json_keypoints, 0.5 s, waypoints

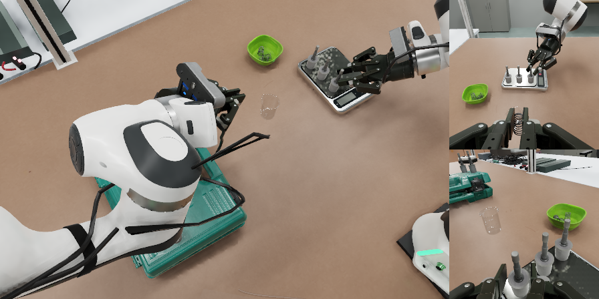R 460 -565 79, 54 70 -47, 79 -61 0, 35. L 467 -221 243, 4 -88 -46, -100 -5 0, 14. Camera 152 15 810, 36 -24 -90, -53 -85 1
{"right": {"points": [395.4, -648.5, 135.7, 438.7, -548.1, 79.1, 481.9, -581.8, 79.0]}, "left": {"points": [461.5, -114.4, 298.8, 449.5, -221.4, 243.1, 483.9, -219.7, 243.1]}}

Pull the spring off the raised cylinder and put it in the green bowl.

{"right": {"points": [401.2, -653.0, 211.0, 426.6, -546.2, 155.2, 475.3, -572.1, 155.0]}, "left": {"points": [456.3, -156.9, 288.9, 451.1, -263.6, 233.4, 471.4, -262.6, 233.3]}}
